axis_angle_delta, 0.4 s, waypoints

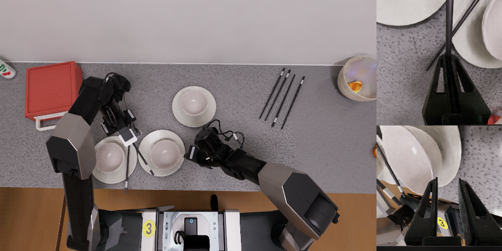R 256 5 83, 9 57 -82, -25 -78 -57, 21. L 342 233 106, -22 -7 -97, -58 81 7, 5. Camera 151 11 843, 28 0 -96, 1 -100 1

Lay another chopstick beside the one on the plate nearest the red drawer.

right position: -0.5 2.3 1.1; rotation: -1.00 -0.02 0.08 13.4; gripper: 2.2
left position: -2.8 -1.1 -1.5; rotation: 0.09 0.09 -0.99 28.5; gripper: 0.0
